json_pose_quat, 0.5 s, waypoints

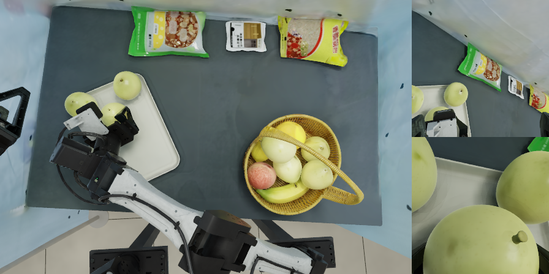R 398 249 49, 77 5 -63, 33 -88 34, 77. L 368 316 332, 80 -27 -53, 13 -79 60, 92. Camera 268 24 711, 10 -3 -99, -5 -100 2
{"right": {"position": [0.398, 0.249, 0.049], "rotation": [0.082, 0.873, 0.231, 0.422], "gripper": 0.077}, "left": {"position": [0.368, 0.316, 0.332], "rotation": [0.257, 0.851, 0.200, 0.412], "gripper": 0.092}}

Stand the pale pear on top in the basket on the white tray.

{"right": {"position": [0.398, 0.250, 0.048], "rotation": [0.078, 0.874, 0.228, 0.421], "gripper": 0.092}, "left": {"rotation": [0.257, 0.851, 0.199, 0.412], "gripper": 0.093}}
